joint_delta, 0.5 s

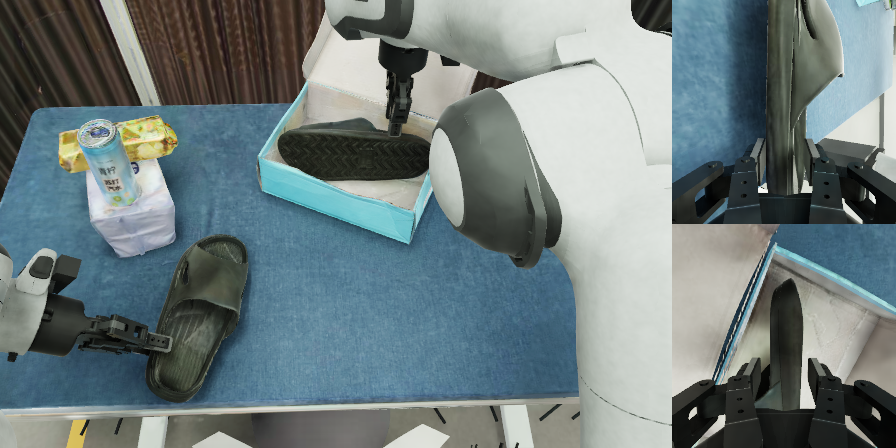R joints 21 42 -7 -82 10 114 50, 653 -54 124, -18 2 -98, -98 -9 17, 40. L joints -20 13 54 -161 -60 115 46, 252 272 65, 8 -77 -63, -5 -64 77, 31. Camera 3 -7 821, 53 4 -85, 8 -100 0

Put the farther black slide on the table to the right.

R501512503484504526505460 L560562504562521440562531
